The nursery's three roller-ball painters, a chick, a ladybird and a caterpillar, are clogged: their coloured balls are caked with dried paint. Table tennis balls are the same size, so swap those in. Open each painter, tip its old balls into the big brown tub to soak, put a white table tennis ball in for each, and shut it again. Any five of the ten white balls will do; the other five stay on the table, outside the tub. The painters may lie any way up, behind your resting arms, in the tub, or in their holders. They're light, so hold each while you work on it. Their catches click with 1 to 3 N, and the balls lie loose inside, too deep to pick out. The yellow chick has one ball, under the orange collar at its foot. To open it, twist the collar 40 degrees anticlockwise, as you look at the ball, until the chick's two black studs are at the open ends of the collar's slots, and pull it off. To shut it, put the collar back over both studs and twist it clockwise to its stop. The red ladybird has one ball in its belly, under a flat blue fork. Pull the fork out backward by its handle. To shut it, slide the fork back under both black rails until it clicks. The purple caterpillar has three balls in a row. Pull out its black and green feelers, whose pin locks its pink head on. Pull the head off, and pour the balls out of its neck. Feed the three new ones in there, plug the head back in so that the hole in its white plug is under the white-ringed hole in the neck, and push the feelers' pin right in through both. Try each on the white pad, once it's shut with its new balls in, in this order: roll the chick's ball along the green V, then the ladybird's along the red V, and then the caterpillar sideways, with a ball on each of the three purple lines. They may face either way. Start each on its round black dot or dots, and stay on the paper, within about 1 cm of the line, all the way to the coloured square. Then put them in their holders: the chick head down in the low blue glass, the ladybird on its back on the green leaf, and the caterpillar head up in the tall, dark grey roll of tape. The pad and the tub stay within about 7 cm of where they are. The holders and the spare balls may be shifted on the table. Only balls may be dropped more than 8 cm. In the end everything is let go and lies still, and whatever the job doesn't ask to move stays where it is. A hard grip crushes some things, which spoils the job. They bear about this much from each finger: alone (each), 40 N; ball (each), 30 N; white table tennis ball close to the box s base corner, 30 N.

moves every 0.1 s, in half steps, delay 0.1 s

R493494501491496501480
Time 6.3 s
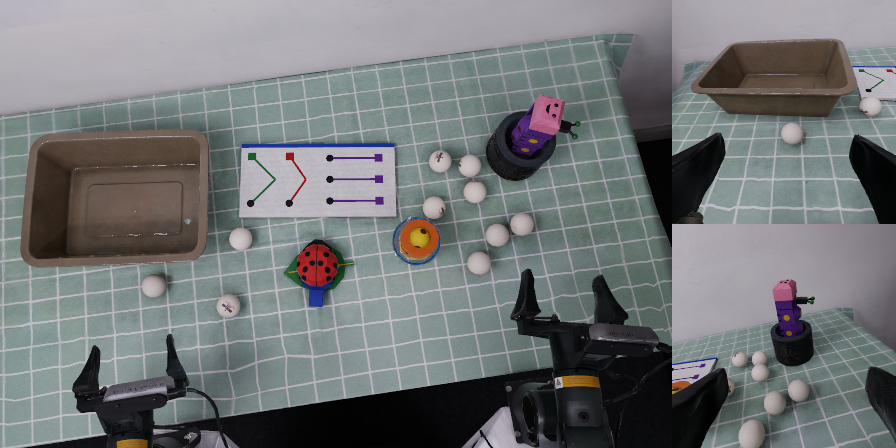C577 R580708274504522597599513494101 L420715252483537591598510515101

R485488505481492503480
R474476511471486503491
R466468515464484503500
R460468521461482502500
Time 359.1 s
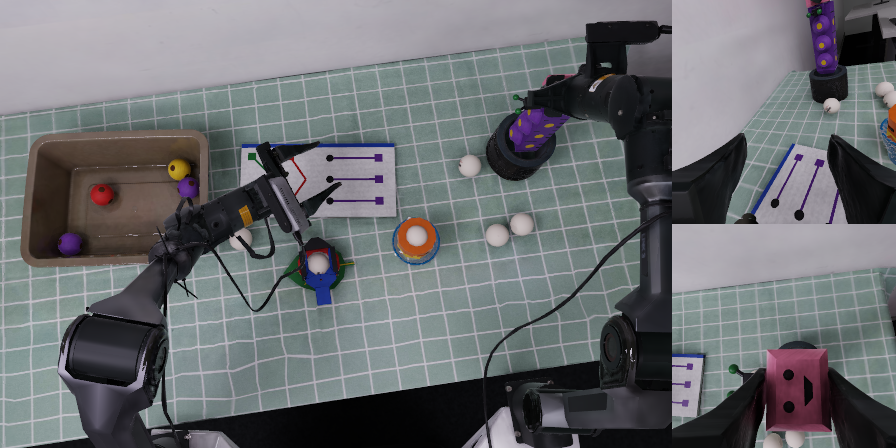C577 R579691337496588547600503504040 L493711319584517551546527415065

R512492503505502498490
R509494504
R507496503
R504498501
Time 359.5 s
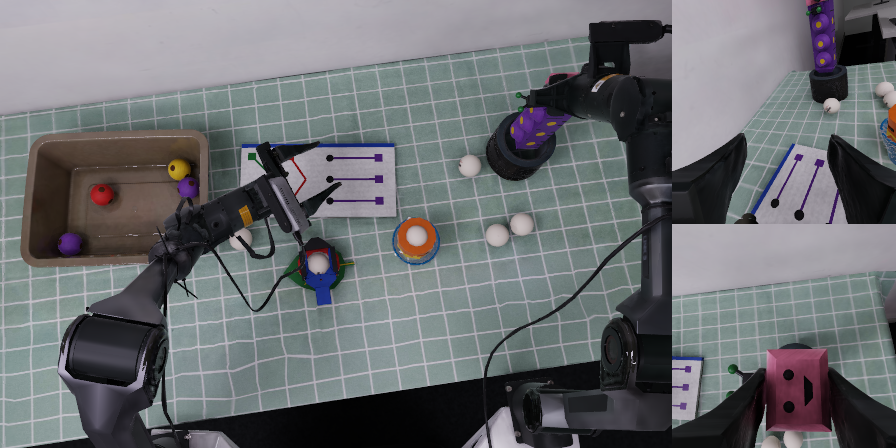C577 R580690338497587548600502503040 L493711319584517551546527415065

hold
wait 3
R500522500501502503490
R499542502502502505490
R499558502
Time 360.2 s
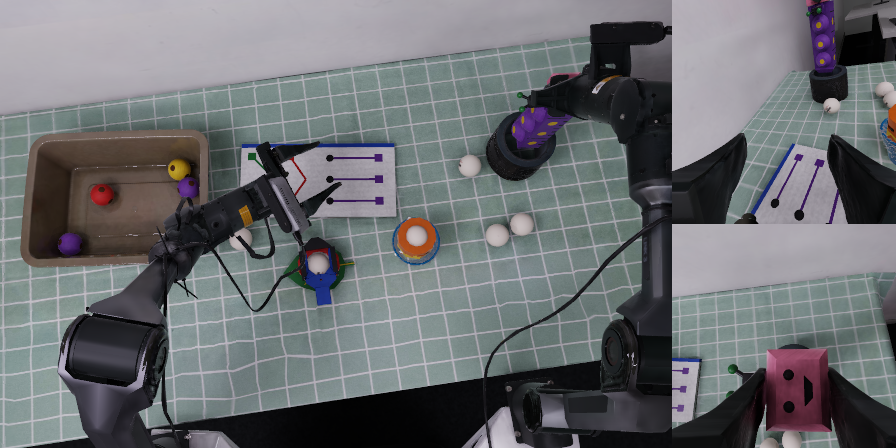C577 R581693338498587549600501502040 L493711319584517551546527415065

R497562503
R494556504
R493546506
R493538506
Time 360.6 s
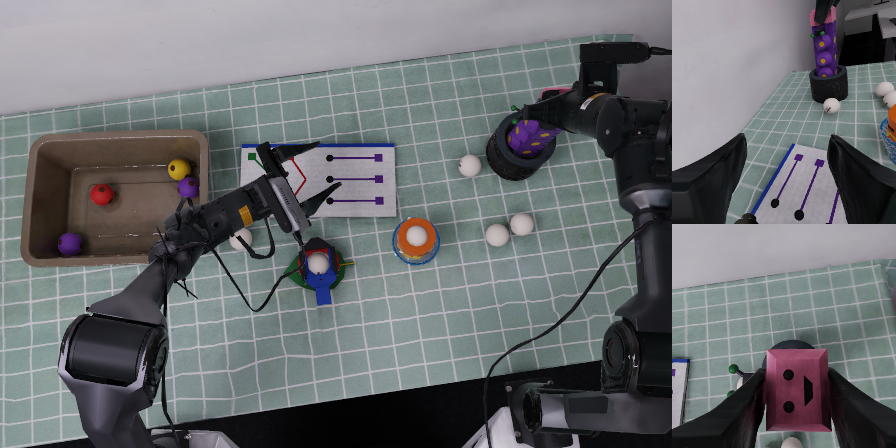C577 R581703337497587549600502501040 L493711319584517551546527415065

R492524503
R492524503
R492524503
R492526503
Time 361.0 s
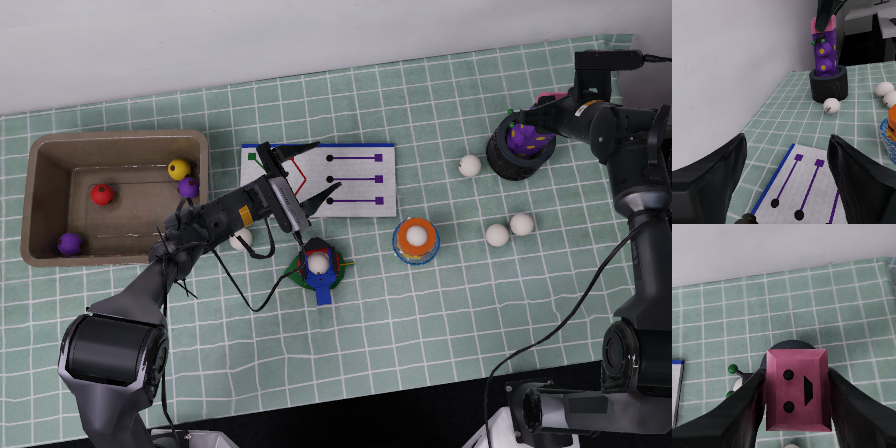C577 R581706337498586550600502501040 L493711319584517551546527415065

R492528503
R492528503
R492530503
R492526503
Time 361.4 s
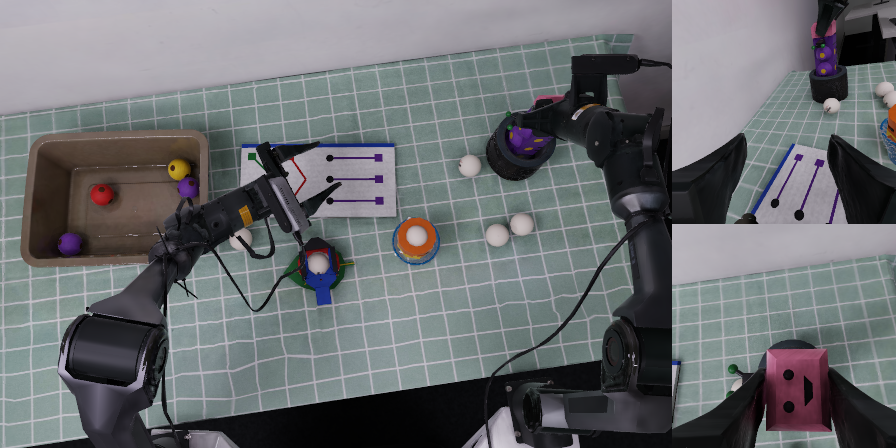C577 R581708338497586551600502501040 L493711319584517551546527415065

R492520503
R493516501
R493512501
R493512501
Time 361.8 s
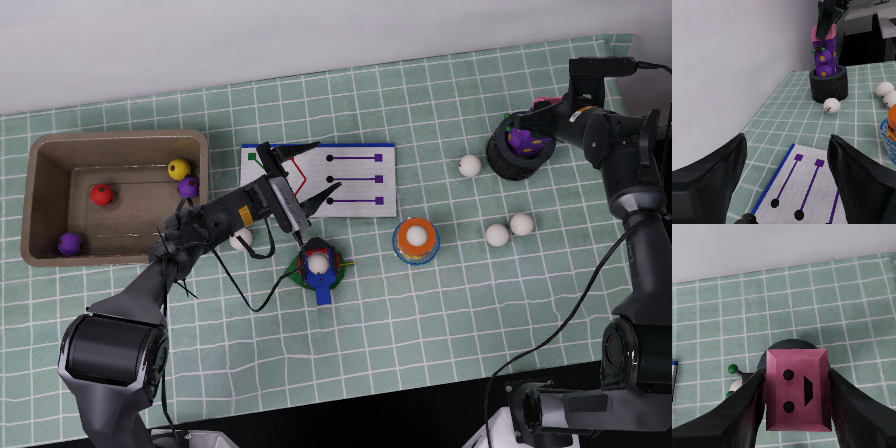C577 R581710338497586551600502501040 L493711319584517551546527415065

R493510501
R493510501
R493510501
R496506500
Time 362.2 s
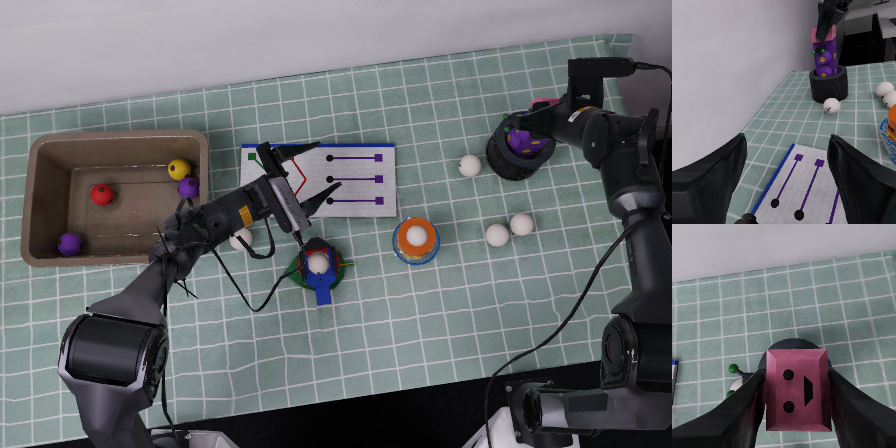C577 R580710338497586550600503501040 L493711319584517551546527415065

R496504500
R496504499
R498504499
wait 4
R500500500500500500517 L487488510503490503500
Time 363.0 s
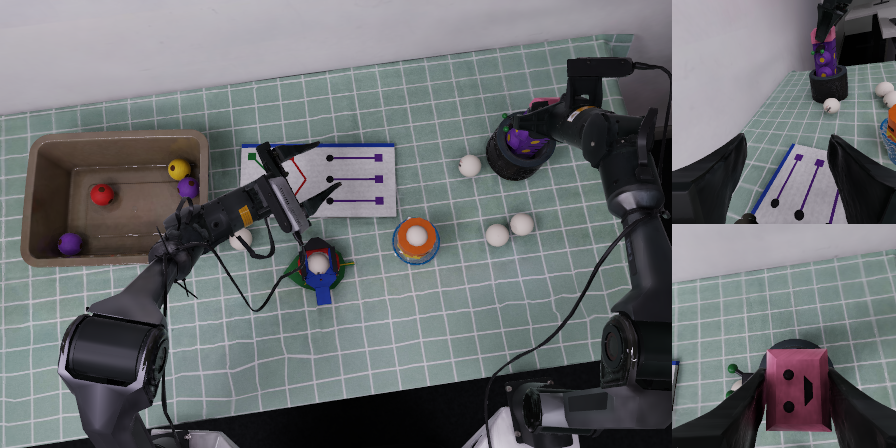C577 R580711338496586550600503501040 L493711319584517551546527415065

R500500500500500500517 L475476520503480508500
R500500500500500500511 L454462534504466510500
L439454540505456515500
L451470532502466512500
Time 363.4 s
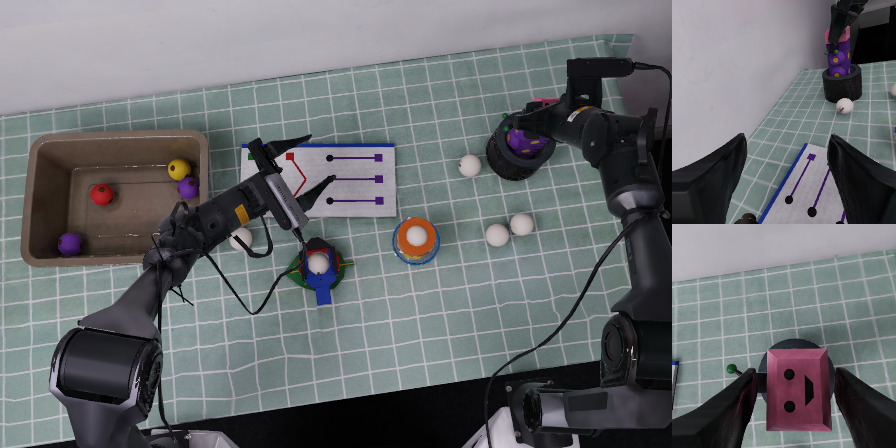C577 R580711338496586550600503501055 L488705322576519562555532423065

R501486492 L447472526500466511500
R501476486 L437468522498462510500
R501476486 L448476518499468508500
R501468481 L441472513497466507500
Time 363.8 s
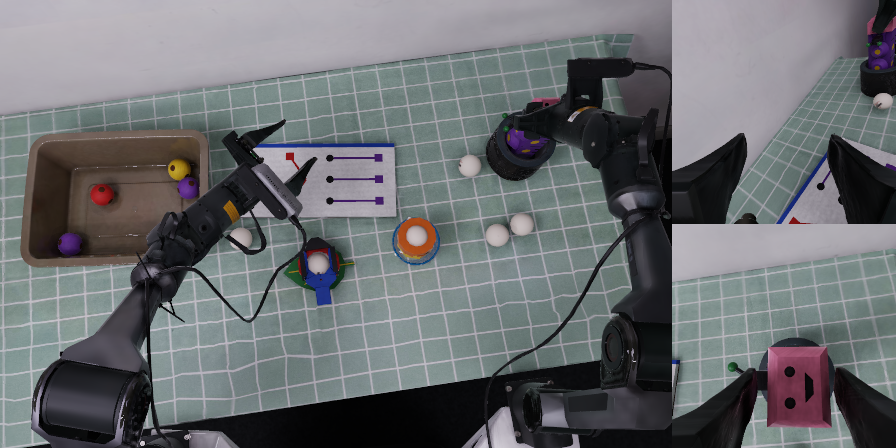C577 R580710337496587550600503502055 L480699325563522575566536434065

R500462478 L431470507494462509500
R501466481 L440476504494468509500
R503462482 L436476498491466505500
R504458480 L428478491490464504500
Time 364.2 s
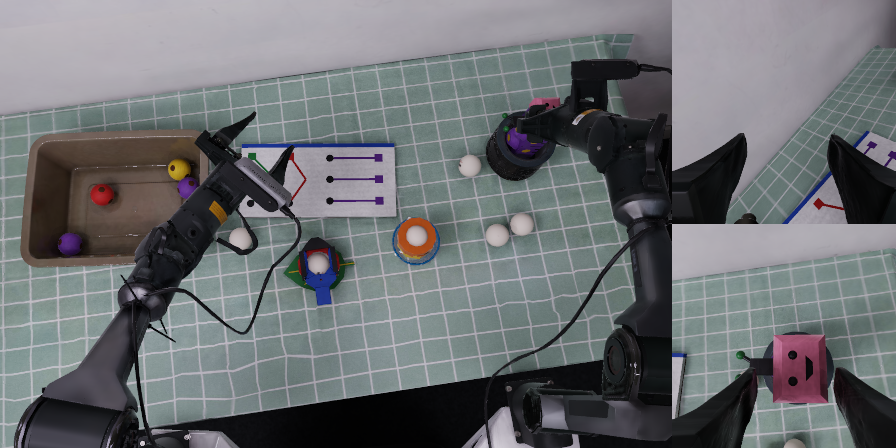C577 R580706334496587549600503502055 L471693326549525584575538445065

R504462484 L437484490490468504500
R505458487 L435484480488468504500
R504454489 L428486469484464502500
R506458490 L436490470486468503500
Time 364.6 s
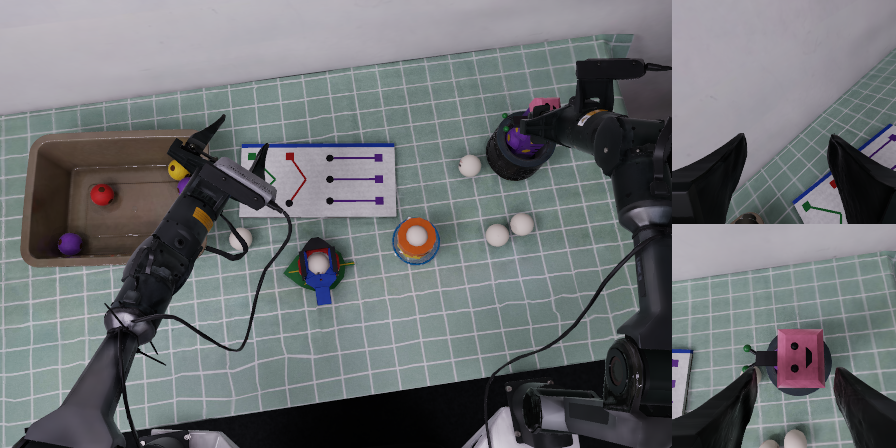C577 R580702333496587549600504503055 L461689323533530590583537458065

R506454491 L438496462483470500500
R507452494 L438500451479470498500
R507454494 L444502452479472498500
R507454494 L447506444478472496500
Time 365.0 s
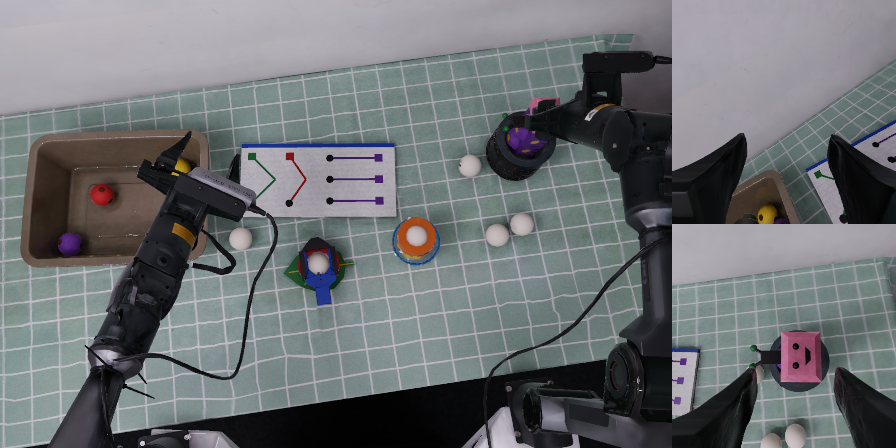C577 R579696332495587550600504503055 L451687316518537591588535468065

R507452494 L449512434475474492500
R507454494 L453514434475474492500
R507466494 L462520427473478492500
R509480493 L467524420471482491500
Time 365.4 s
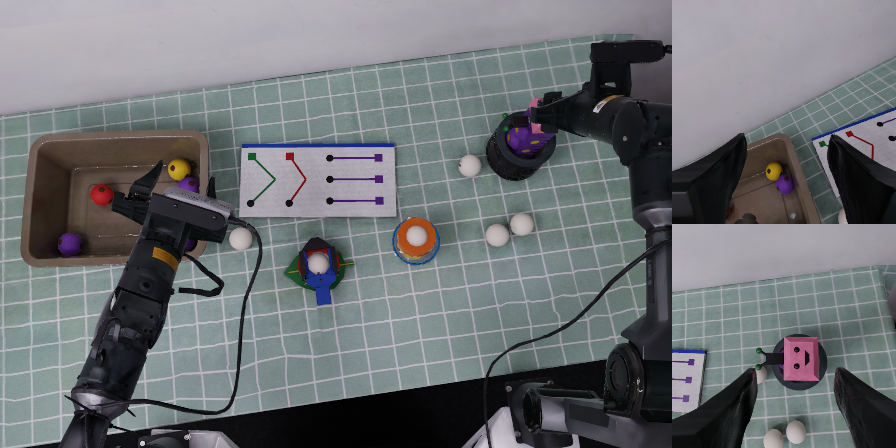C577 R579690333495586550600504503055 L443687305507546588593528478065

R509486493 L471528415470482490500
R509488495 L481530413470486490500
R509488495 L488532411468488487500
R509488495 L494532413471492486500
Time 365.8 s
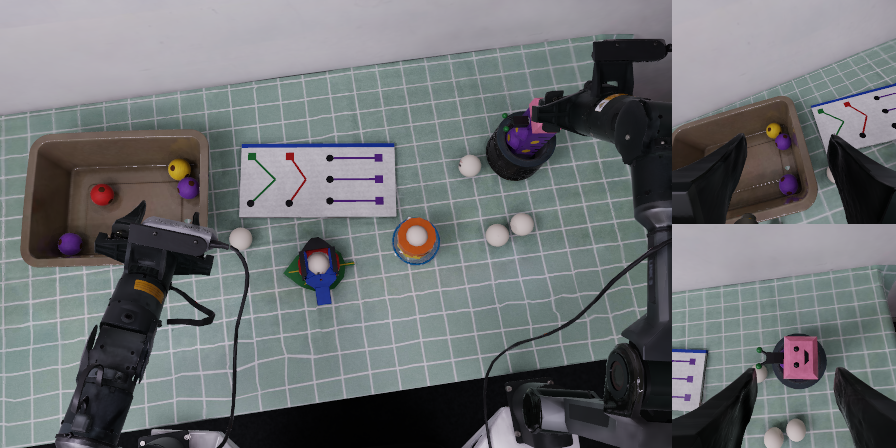C577 R579690332495587550600504503055 L438690291502558581597520483065

R506488496 L500526435477496489500
R505492498 L504524446480498492500
R503496499 L504522452481500493500
L505522455483500493500
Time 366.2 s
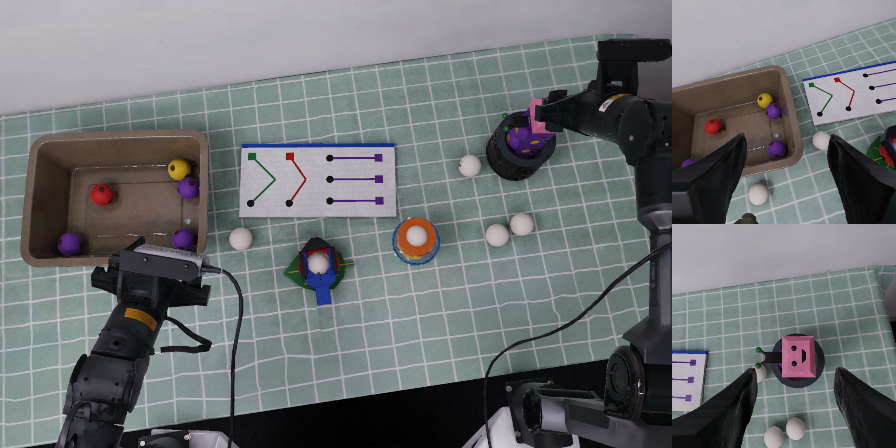C577 R580689332496586550600504502055 L438692282504566575598512484065

L505518459485502494500
L505516465486500497500
L505514472488500497500
L504514474490500498500
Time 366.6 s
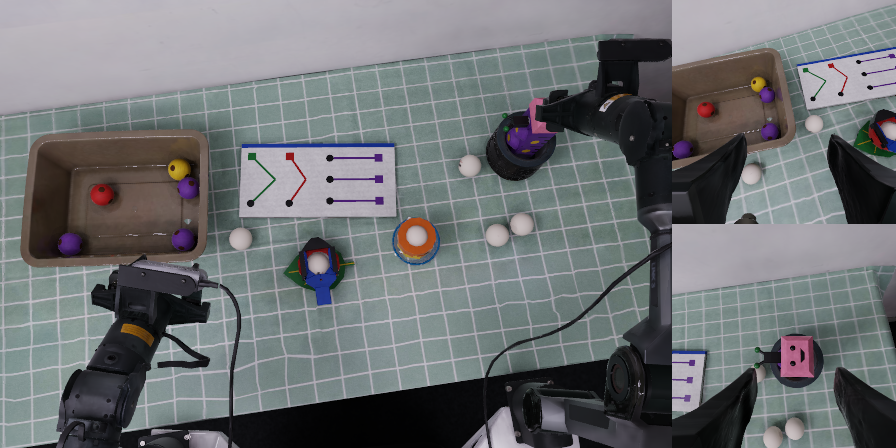C577 R580689332496586550600504502055 L439694277506570572598509484065

L503512475491500496500
L505512476491500496500
L505512476491502496500
L505512483492502499500
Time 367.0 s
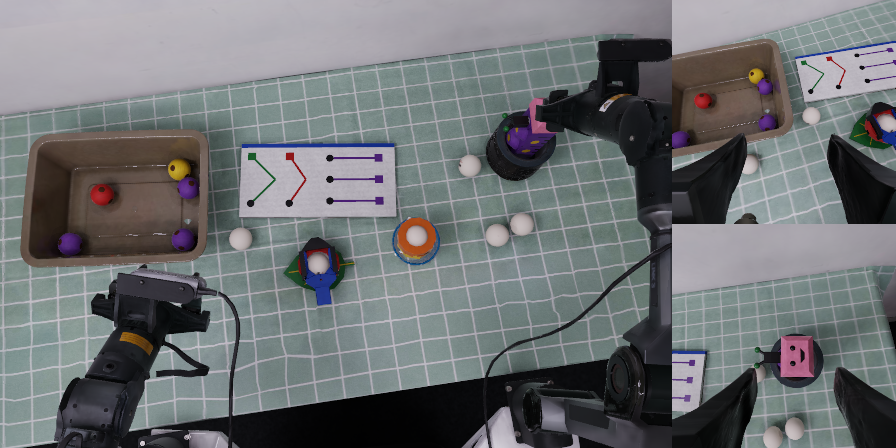C577 R580689332496586550600504502055 L439695274507571570598507484065

L504510489492502499500
L503508493494502500500
L503506493
L502506494
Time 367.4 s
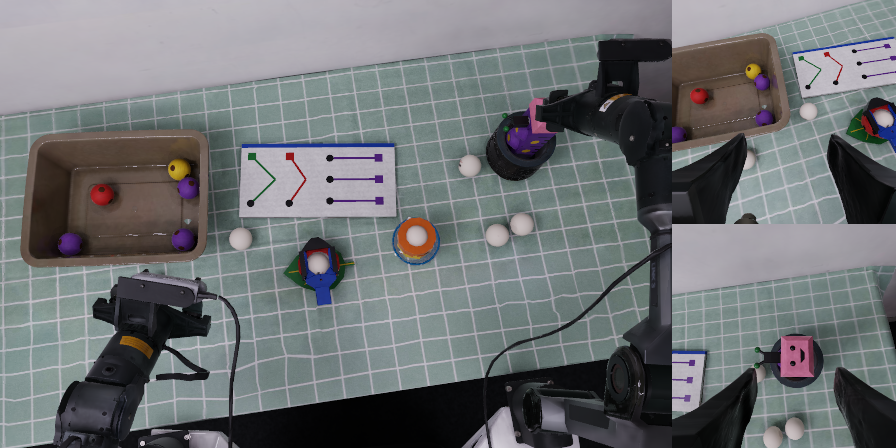C577 R580689332496586550600504502055 L439695273508572569598506483065

L502506494
L501504496
hold
hold
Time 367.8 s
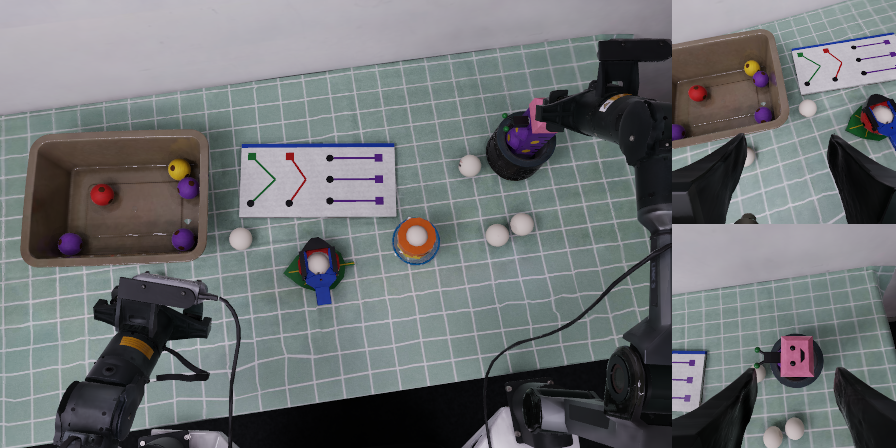C577 R580689332496586550600504502055 L440696272508573568598506483065

hold
hold
hold
hold
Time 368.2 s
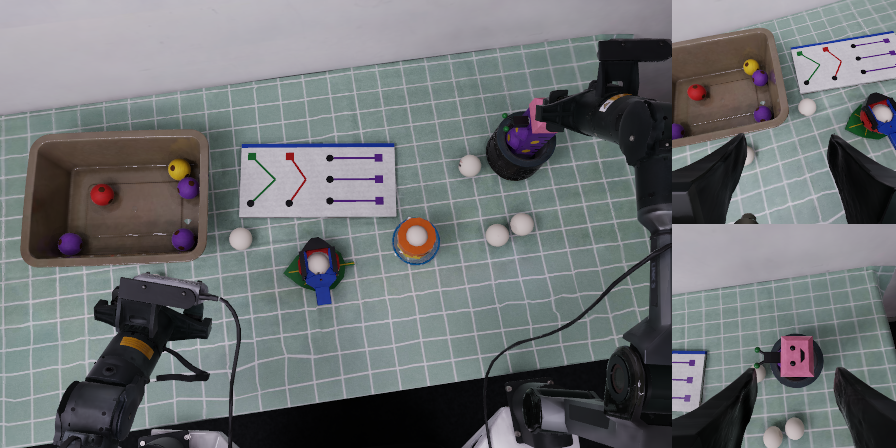C577 R580689332496586550600504502055 L440696272508573568598506482065

hold
hold
hold
hold
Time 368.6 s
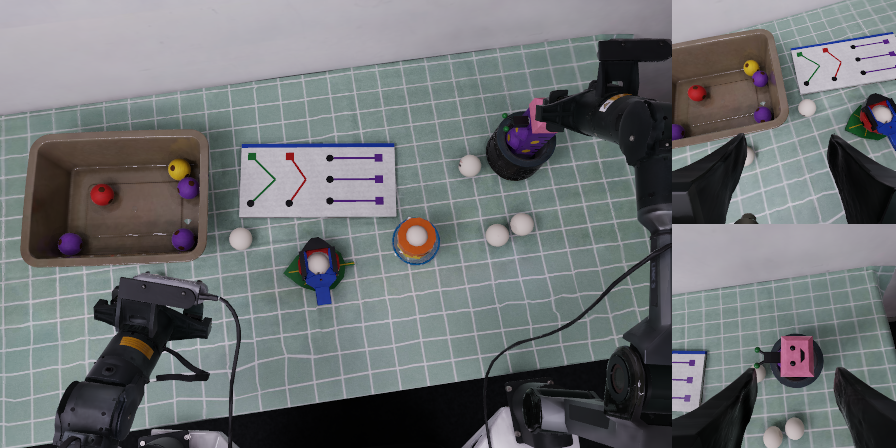C577 R580689332496586550600504502055 L440696272508573568598506482065

hold
hold
hold
hold
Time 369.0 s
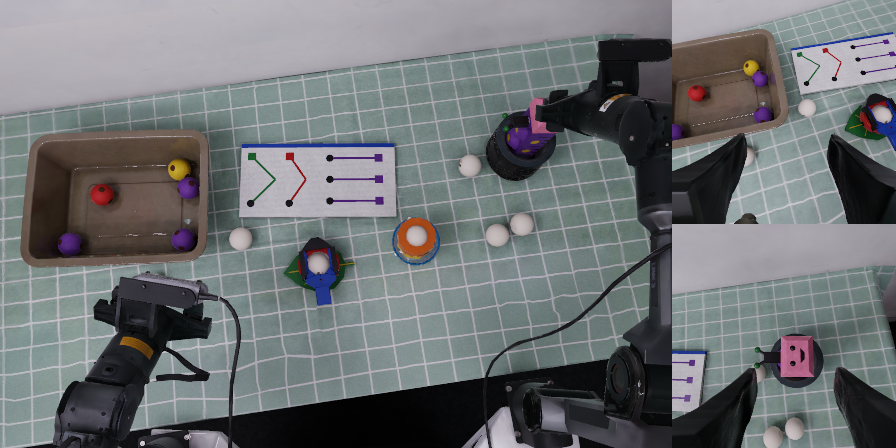C577 R580689332496586550600504502055 L440696272508573568598506482065

done
